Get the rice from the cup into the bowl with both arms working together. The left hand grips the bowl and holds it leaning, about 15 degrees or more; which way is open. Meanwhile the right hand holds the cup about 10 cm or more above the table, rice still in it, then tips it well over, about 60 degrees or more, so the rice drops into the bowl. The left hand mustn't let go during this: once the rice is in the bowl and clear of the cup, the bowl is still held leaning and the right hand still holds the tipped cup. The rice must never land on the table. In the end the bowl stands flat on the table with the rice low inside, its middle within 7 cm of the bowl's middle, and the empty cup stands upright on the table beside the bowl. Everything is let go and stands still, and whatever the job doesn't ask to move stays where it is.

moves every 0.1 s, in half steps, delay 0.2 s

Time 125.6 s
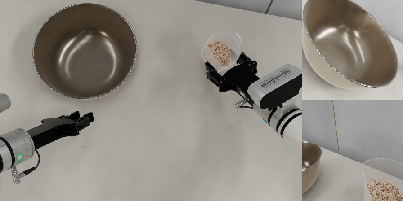C572 R536708343451544576585503553051e564636242 L467707311557564551581444479032e416654216

R446454511512488509490 L474494518486488507500
R441458508512490509490 L477492519487486505500
R436462506511490507490 L479492518484484504500
R433464503509490507490 L481490518484486504500e481490543
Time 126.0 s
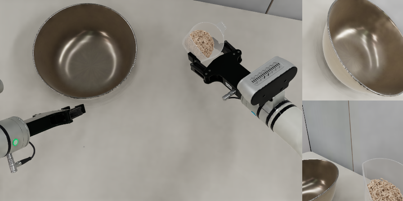C572 R526699345444535575581503559051e563635244 L463706314550572548583444497032e413653223

R434466498509492507490 L481490518484488504500e480486545
R432468495506492506490 L477492519485486505500
R431468491506492506490e535488502 L477494519484484504500
R443468489508496504490e538492499 L481494518484486504500
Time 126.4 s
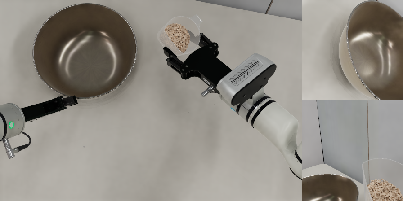C572 R512693344437528573576502565051e561635244 L459704318544578544583446514032e411651231

R452474485504498505490 L476494517482486504500
R447476483504496505490 L479492518484486504500
R469486492 L486494514491492503500
R466488487503498503490 L488496513490492502500
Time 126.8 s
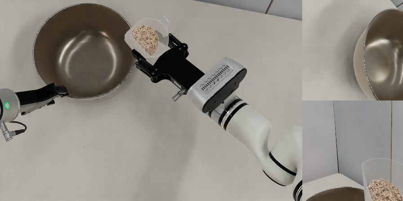C572 R498687341433522570572501569051e566634244 L454703321537584538581450530032e411649240

R450484480506496504490 L482496515484486502500
R432480471505494507490 L481492518484484504500
R460488484 L490494512492492503500
R463492479501498504490 L487496511490492502500
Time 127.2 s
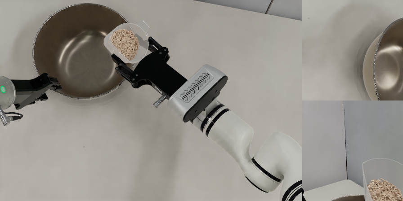C572 R488684337430518569570500571051e565636243 L451703323533589533579455543032e411646248

R460492478 L483498512485486501500
R452490473501496504490 L487494517488488502500
R465492479 L490496512490492502500
R479496488 L491496510494494502500
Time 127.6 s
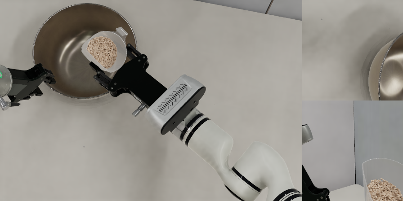C572 R479682332428516568569500573051e564639240 L448702326529592527575460553032e412643254

R481498490 L494498506496494501500
R484498491501500502490 L494502506494496502500
R483496489 L494502506494496502500
R488498491 L496500508
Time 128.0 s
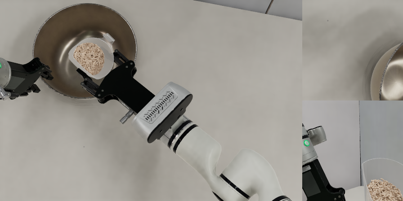C572 R473681328427515567568500574051e563641238 L447702327527593524573464559032e413640258

R491498493 L495502504497496499500
R491498493e497498503 L495502504
R490498495e498496505 L498500505496496501500
R492496496501500502490 L498500507
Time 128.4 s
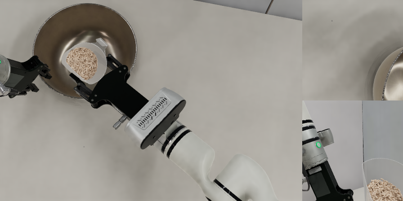C572 R471681326427515567568500574051e562642237 L446703328527594522572465561032e414639260

R495496498 L498498505
R496498499
hold
hold
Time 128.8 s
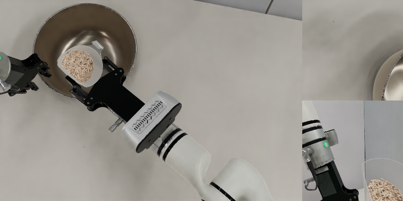C572 R470681325427514567567500574051e562641238 L446703329526594521571467562032e414638261

hold
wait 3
L503518503
L508536505
L515546505
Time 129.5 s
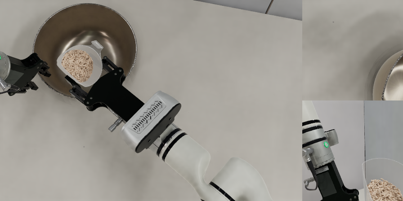C572 R470681326427514567567500574051e562642238 L445703329526594522571467562032e414638261

L517544507
L515534505499500498491
L512526504499500498491
L507514502500500500485
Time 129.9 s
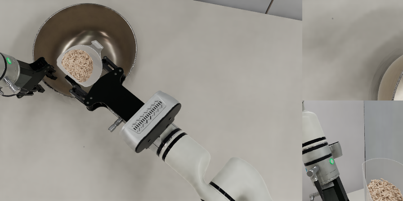C572 R470681326427514567567500574051e562641238 L447712331525594521571467562030e417640261

L504506499500500500489
L504502499500500500488
L504502499500500500493
L504502499500500500490
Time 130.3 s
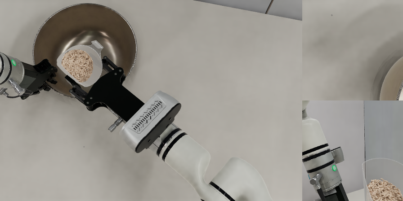C572 R470681326427514567568500574051e562641238 L448714331526594521570467563011e418640262

L502502499499500498493
L508502474505500492494
L514504450510498486494
L517514428508498482494
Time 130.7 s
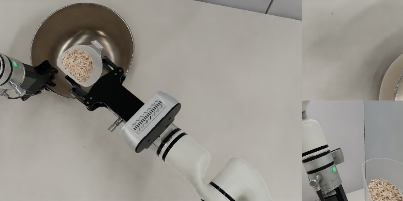C572 R470681326427514567568500574051e562641238 L448714330526594522571466562007e418641259

L515514424508500482494
L517512428510500481494
L517512430510498481494
L516510437508496482494
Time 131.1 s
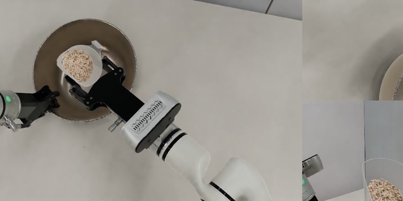C572 R470681326427514567568500574051e562641238 L451715317537588529566453558007e415650242

L515506446507498485494
L513504459507498489494
L509502473504498492494e484494461
L508502480504498492494e477490470
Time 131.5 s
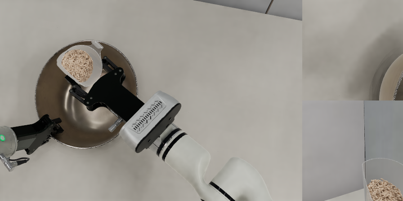C572 R470681326427514567568500574051e562641238 L454717305545582535561443555007e415654224

L498500484504500494494
L500500483503500497494
L506498487502500495494
L507498489504500494494
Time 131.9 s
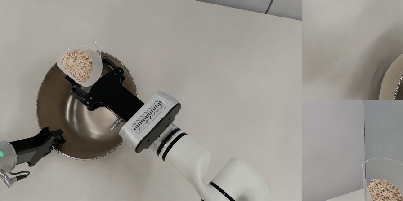C572 R470681326427514567568500574051e562641238 L455718300549579537558439554007e413653217

L506500487502498495494e482490479
L506500487502498495494e478488480
L499498492
L499498496
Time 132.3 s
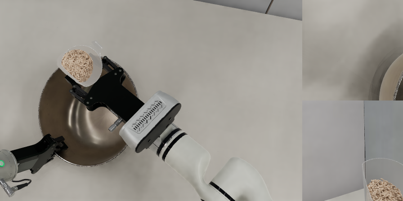C572 R470681326427514567568500574051e562641238 L457718297551577538556436553007e412652213

L504498499
hold
hold
hold
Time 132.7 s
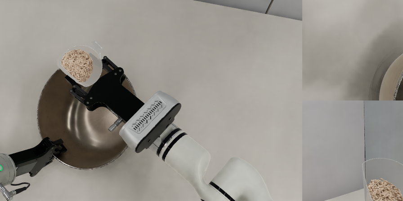C572 R470681326427514567568500574051e562641238 L456718297551577539556436553007e411651212

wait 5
R500490500511498490490
R500480500524494479490
R504486501535492468490
R507498502545492458490
R504504501559490445490
R502502499571488436490
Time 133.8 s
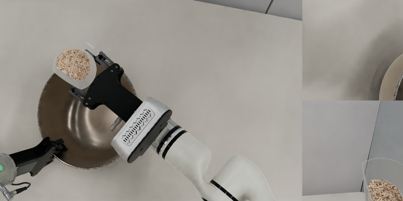C572 R470678326426514566561471574051e563642237 L456718297551576539556436553007e411651212

R499502496572486434490
R499504498574486433490
R499502498574486433490
R499504498572486434490
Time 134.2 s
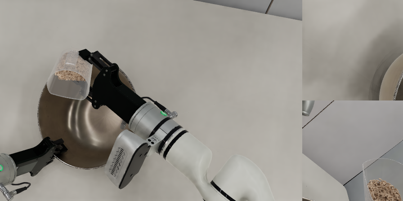C572 R470678326427514567526415546051e562644235 L456718297551576539556436553007e411651212

R499502498572486434490e501500502
R502502499574486433490e503498501
R503498503572488436490
R503500503574488433490
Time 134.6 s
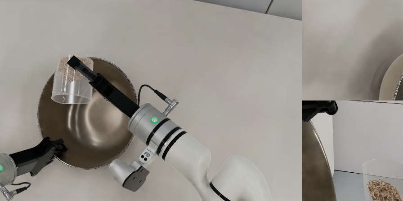C572 R469678325426514566473404491051e561645233 L456718297551576539556436553007e411651212

R499506498559488445490
R499502498546490458490
R502500499524496479490
hold
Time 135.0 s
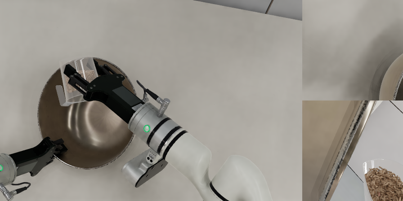C572 R470678326427514566440441446051e561646232 L456718297551576539556436553007e411651212

hold
hold
hold
hold
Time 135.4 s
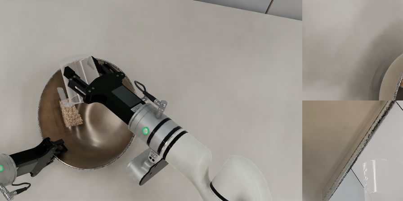C572 R470678325427514566438447442051e561646232 L456718296551577539556436553007e411651212

hold
hold
hold
hold
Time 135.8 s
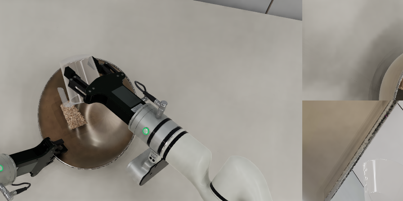C572 R470678325427514567438447442051e561646232 L456718296551577539556436553007e411651212

R500500500476504521490 L500498500499500503494
R500500500452508543490 L500496500498500507494
R500498500436512559490 L500496500498502511494
R501498502426514567490 L501496497495502515494e490498519
R500500500423514570490e510482522 L500496500495502517494e487496522
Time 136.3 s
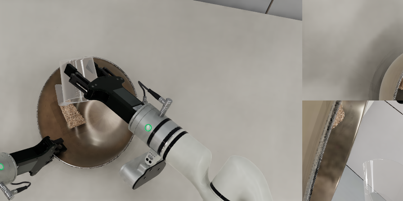C572 R470678325427514567455416468051e562645234 L456718297548579538558439554007e411651213

R501498504423514570490 L496496501496502518494
R505498507421516571490 L494496502495500517494
R504498505424516568490 L498496501495502517494
R501498502423514570490 L498496501495502517494
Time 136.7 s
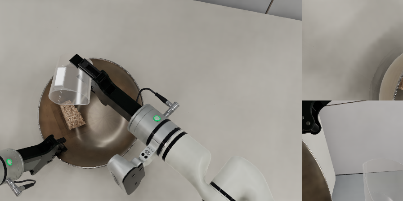C572 R469678325427514566500402521051e563642237 L456717296540585535563447556007e410651217

R501496502423514570490 L499494503497502516494e494498532
R535500502450516539490 L499494503497500516494e493496534
R563502498474516511490 L492494503497500516494
R553510500484512504490 L493496505498500511494
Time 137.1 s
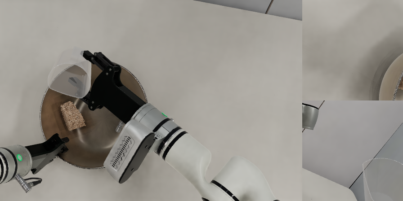C572 R470678325427514567547439564051e565640238 L457716296531590531568456558007e410652222

R552516498482512502490 L497496503497500510494
R563516497478516504490 L496496501498500511494
R561518497480516503490 L497496503498502511494
R555528493478514504490 L499496503499500509494e497494527
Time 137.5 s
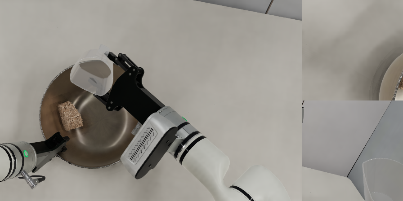C572 R481679325433521571555450567051e572643231 L456715296524593529572463559007e411652228

R556530490475516507490 L497498503499498509494e494494525
R547528494478514504490 L491498503499500509494
R542534491478514504490 L491500503
R548538491477516506490 L492502503
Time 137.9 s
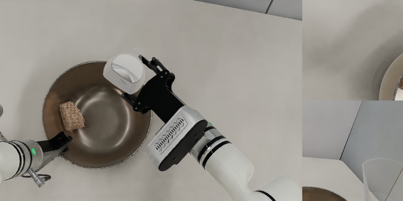C572 R494683325441531575565463566051e573649220 L457714296520594527574468559007e411651232

R540534492481512505490 L490502502
R536538493481512505490 L490502502
R541548496478516504490 L492502501
R537546495480514503490 L496502499
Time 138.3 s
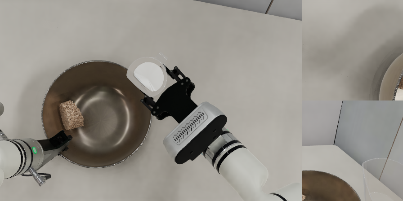C572 R504690324447540575573475564051e570652215 L456714296519594527574468559007e411651233

R530552494481512505490e511494507 L496502499e489494504
R533560497481514505490e516492514 Le487494505
R540562500481514500490
R528562501484512502490
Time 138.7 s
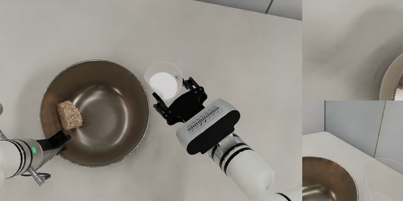C572 R511701323454550573580488559051e569652214 L456714297518595528574469559007e411651234

R516562498486510503490
R510554498488508502490e504490524
R506544498490506502490e509488526
R510522505
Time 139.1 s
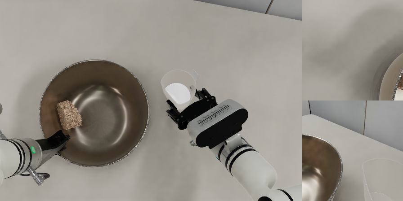C572 R517714323459558571585496552051e569652216 L455714297518595527574469559007e410650234

R505518502497502499490
R501522502496502501490
R497524499
R501516502
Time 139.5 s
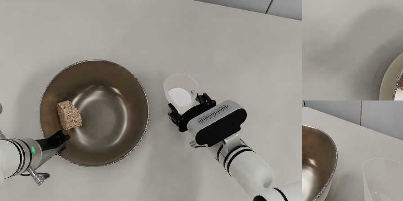C572 R518720323461560570587499550051e570650219 L455714297517595527574469559007e410650234

R505514502497502499490
R505512502
R498508501e507492512
R496508499e508490516
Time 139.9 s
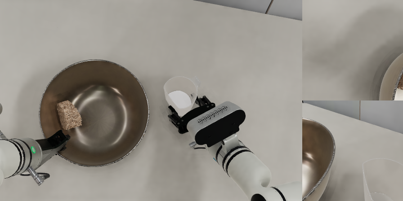C572 R519723323462561569587500549051e569649222 L455714297517595527574469559007e410650234

R504508505
R505510502
R503504503
R503500503
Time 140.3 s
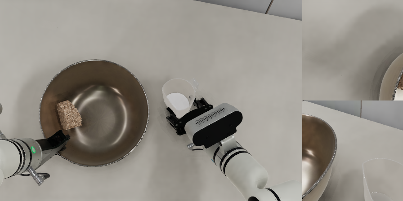C572 R518725322461562569587500549051e570648224 L455714297517595527574469559007e410650234

hold
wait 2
L502490499498500507495
L504482501497500514495
L506470504495500521494
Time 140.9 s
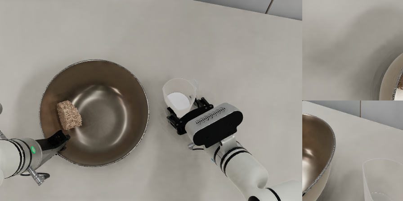C572 R518726323462562569587500549051e570648225 L455714296517595527574470560007e411650236

L508464505494500525494
L510466509495502521494
L512470509497502516494e529478564
L505488509500500500494e492484526
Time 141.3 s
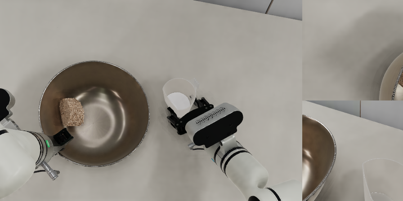C572 R518726323462562569587500549051e570648225 L456710296502598521577485562007e417649246

L500506513504502488494
L493514509502498482494
L496514506502498482494
L496510506503498484494
